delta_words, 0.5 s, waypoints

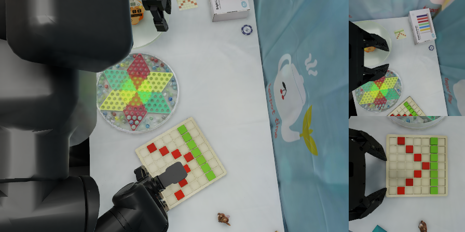R -60 1104 9, 10 99 7, 51 1 -86, 94. L -23 951 520, 20 98 -2, -13 0 -99, 49. Camera 1092, 0 98 22, 100 0 0

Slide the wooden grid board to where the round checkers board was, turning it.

R right 49 away 11 ccw 9 close 1 L right 0 open 1
